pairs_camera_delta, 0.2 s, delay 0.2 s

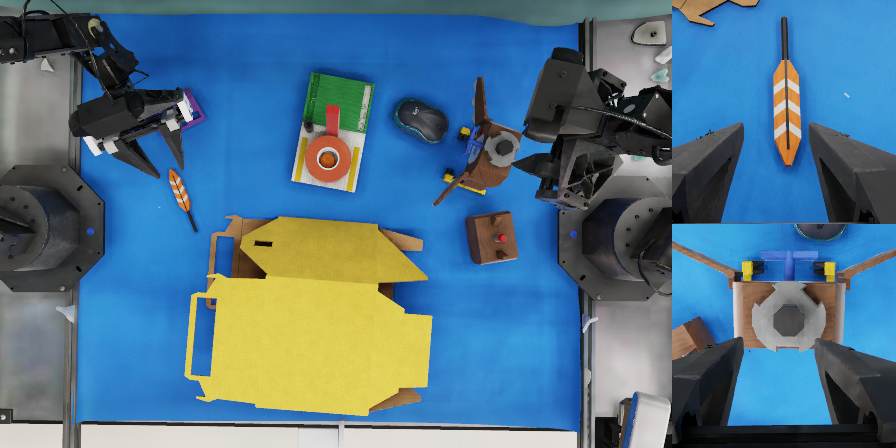R 254 -98 551, -30 -6 95, 32 -95 3, 39. L -272 -95 674, 25 73 63, -93 36 -5, 35. Camera 722, 0 -2 -100

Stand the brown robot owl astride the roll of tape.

R: position x=+0 y=-5 z=-3 rotation rx=+0.9 ry=+0.0 rz=+0.3 grip=+1 | L: position x=-4 y=+15 z=+11 rotation rx=-1.6 ry=+2.1 rz=+0.0 grip=+1
